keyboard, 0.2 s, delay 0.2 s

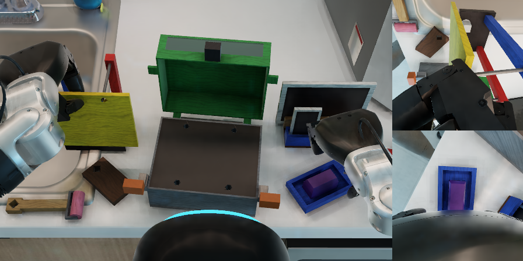R 193 713 447, -14 99 -4, -50 -4 87, 72, tips -44 38 122, -45 119 117, -61 44 48. L -179 600 497, 49 86 13, -5 -13 99, 5, tips 36 83 118, 36 94 114, 60 45 48. Camera 757, -1 81 59, 100 2 0

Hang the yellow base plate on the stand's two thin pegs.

R> z6 L> d1 s1 x5
